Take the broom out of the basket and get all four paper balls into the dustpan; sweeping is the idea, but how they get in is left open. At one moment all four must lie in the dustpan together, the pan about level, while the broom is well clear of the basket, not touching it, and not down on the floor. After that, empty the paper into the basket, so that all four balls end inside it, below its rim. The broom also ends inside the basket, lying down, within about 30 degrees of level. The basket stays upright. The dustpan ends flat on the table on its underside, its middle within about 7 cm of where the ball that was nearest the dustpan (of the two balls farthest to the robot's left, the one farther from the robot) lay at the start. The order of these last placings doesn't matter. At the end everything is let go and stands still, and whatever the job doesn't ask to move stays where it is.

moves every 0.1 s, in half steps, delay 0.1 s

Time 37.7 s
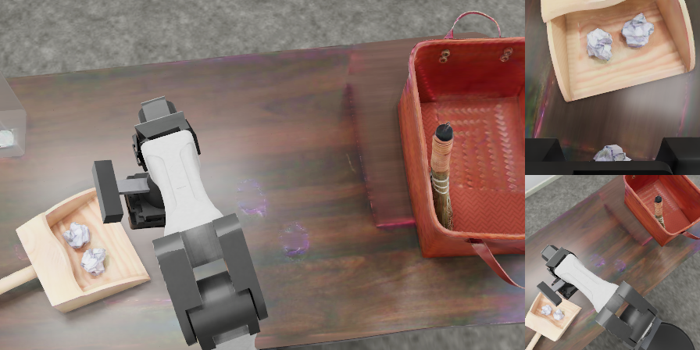C567 R455751332463591481470508595032

R426478482509494513500
R426482479507496514500
R421484475507494514500
R418496473507494514500
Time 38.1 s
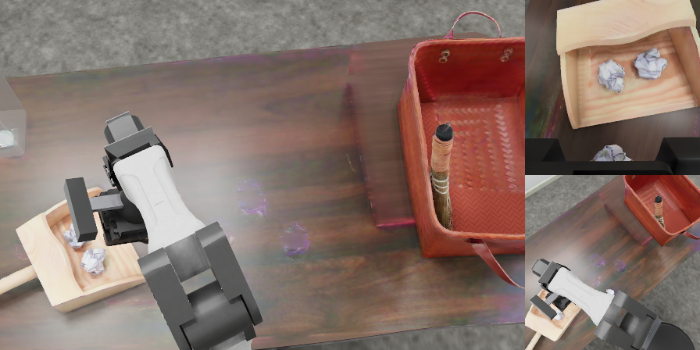C567 R446752326463590479465508593032

R426504482508496516500
R437508488507498514500
R453500502507500514500
R461502509507502514500
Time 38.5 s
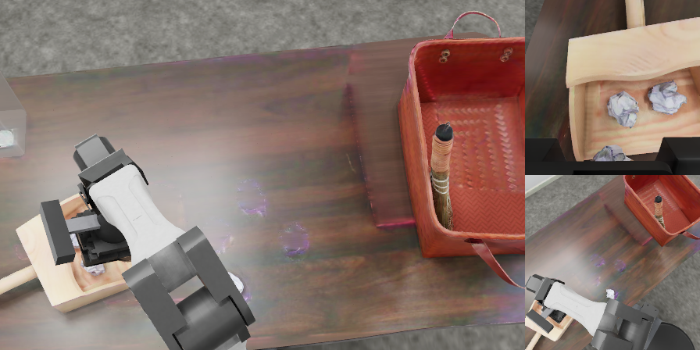C567 R437755320462590477460507592032

R468508509506502513500
R471514507505502511500
R472514504504500509500
R471512507504500509500
